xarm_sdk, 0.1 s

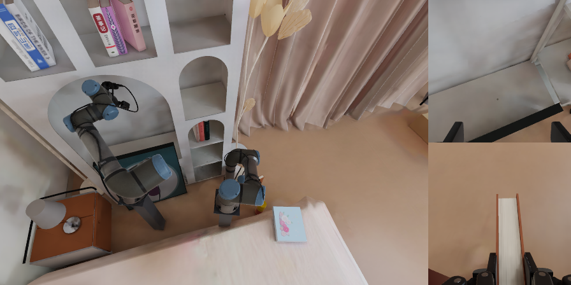R 444 -588 240, 38 -54 -75, -82 -58 1, 29. L 373 375 1215, 46 1 -89, 2 -100 0, 88. Camera -476 -264 2142, 57 5 -82, 9 -100 0
right.set_servo_cartesian([444.5, -588.3, 240.4, 179.5, -41.4, -54.4])
right.set_gripper_position(285)
left.set_servo_cartesian([372.7, 375.1, 1215.5, -180.0, -27.6, 1.3])
left.set_gripper_position(850)

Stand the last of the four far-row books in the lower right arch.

right.set_servo_cartesian([447.2, -588.6, 255.2, 179.9, -41.6, -54.7])
right.set_gripper_position(0)
